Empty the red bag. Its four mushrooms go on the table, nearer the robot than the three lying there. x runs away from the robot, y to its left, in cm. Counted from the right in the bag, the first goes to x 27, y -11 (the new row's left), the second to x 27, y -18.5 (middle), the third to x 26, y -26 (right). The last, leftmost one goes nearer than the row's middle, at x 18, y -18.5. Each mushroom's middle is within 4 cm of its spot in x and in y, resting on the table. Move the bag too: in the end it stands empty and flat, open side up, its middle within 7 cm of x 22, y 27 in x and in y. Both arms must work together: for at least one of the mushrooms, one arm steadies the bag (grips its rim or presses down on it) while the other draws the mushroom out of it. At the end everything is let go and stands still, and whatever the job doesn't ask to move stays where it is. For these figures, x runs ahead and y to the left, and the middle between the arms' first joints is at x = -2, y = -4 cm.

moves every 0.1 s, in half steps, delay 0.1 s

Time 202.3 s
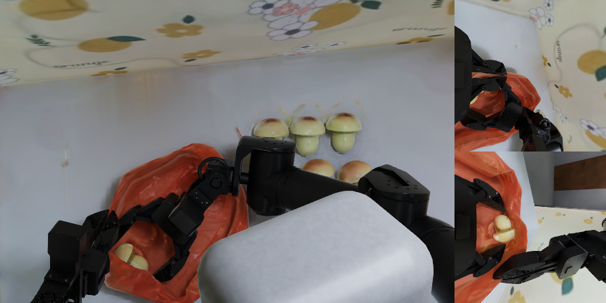C577 R452771253431539439428476565089e561703266 L448756280517569570597500476001e415671162

Re496492512
R500504498
hold
hold
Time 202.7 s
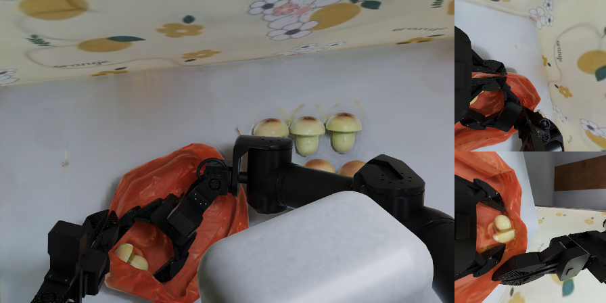C577 R452772253431539438428476565089e560702268 L448756280517569570597500476001e415671162

hold
R498500498500500500460
R500500498500500500460
R500502498500500500460
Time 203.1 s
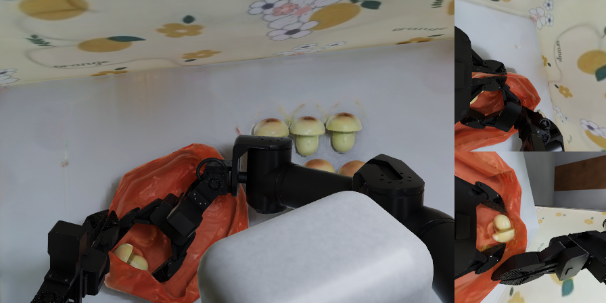C577 R452771253431539438428476565078e560702268 L448756280517569570597500476001e415671162

R502502498500500500460
R502502500500500500460
R502502500500500500460
R516488513
